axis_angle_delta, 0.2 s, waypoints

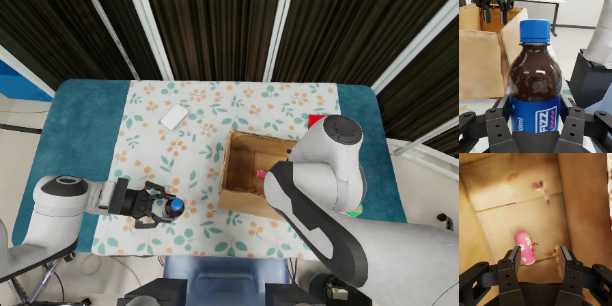R 435 -180 158, -1 8 -100, -94 35 3, 46. L 327 168 146, -7 -93 -36, -100 4 8, 53. Camera 244 -14 848, 36 2 -93, 4 -100 0

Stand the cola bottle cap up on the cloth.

right position: 2.9 2.5 -4.2; rotation: -0.22 -0.05 0.97 13.3; gripper: 4.6
left position: -2.7 3.9 -2.6; rotation: -0.97 -0.22 0.11 13.7; gripper: 1.3
